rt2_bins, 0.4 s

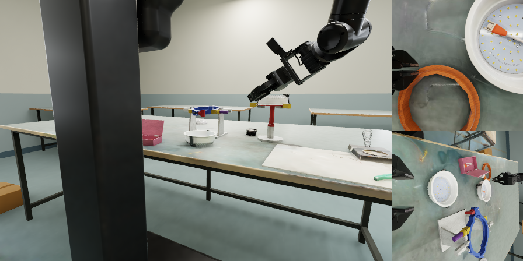R 270 -293 205, 14 81 -57, 99 -17 0, 39. L 284 456 38, -1 0 -100, -99 -14 1, 5. Camera -479 -451 212, 87 47 -18, 47 -88 0

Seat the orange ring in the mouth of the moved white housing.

0 128 128 128 128 128 128 160 125 120 131 129 127 153 193
